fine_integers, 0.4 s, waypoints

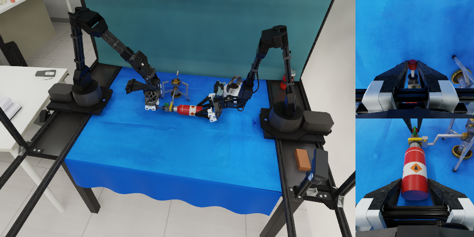R 15 -77 33, -3 94 -35, 100 3 1, 50. L 9 131 33, 15 1 -99, 99 3 15, 15. Camera -819 -128 792, 70 13 -70, 17 -99 -1
1498,-7692,3257,-14365,-14939,-10017,4971,863,13122,3265,21189,21758,1615,1548

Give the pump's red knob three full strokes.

1477,-7760,3239,-14344,-14921,-10035,754,983,11376,3338,21110,21738,1566,0
